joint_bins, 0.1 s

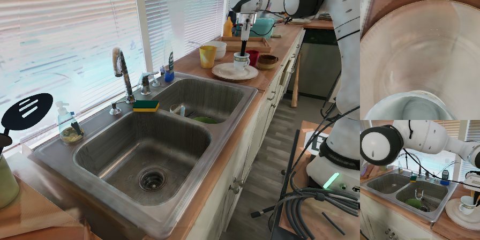R joints -31 35 -21 -74 16 101 -23, 497 -477 104, -3 14 -99, 26 -95 -15, 6. Camera 199 654 445, 45 -68 -58, -85 -53 -3

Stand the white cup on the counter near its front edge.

127 128 127 129 128 127 127 0
